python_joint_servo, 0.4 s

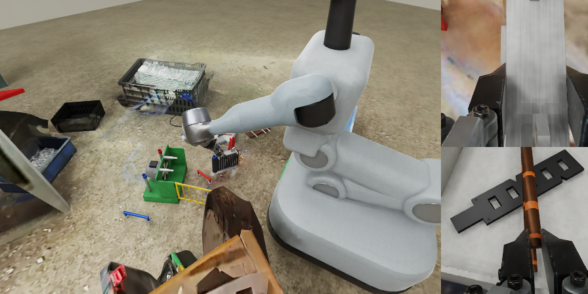R joints -54 43 -23 70 50 3 -1, 471 -301 56, 68 27 -68, 36 -93 0, 8. L joints -2 -75 88 -55 -28 -17 50, 374 -29 108, -36 -44 -82, -77 63 0, 29. Camera -36 773 1090, 34 -62 -71, -88 -48 0
right.servo_j([-0.949, 0.742, -0.401, 1.217, 0.880, 0.046, -0.022])
right.gripper.move(0.008)
left.servo_j([-0.042, -1.301, 1.543, -0.966, -0.485, -0.290, 0.876])
left.gripper.move(0.029)

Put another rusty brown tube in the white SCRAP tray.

right.servo_j([-0.939, 0.767, -0.408, 1.174, 0.870, 0.061, -0.038])
right.gripper.move(0.000)
left.gripper.move(0.000)
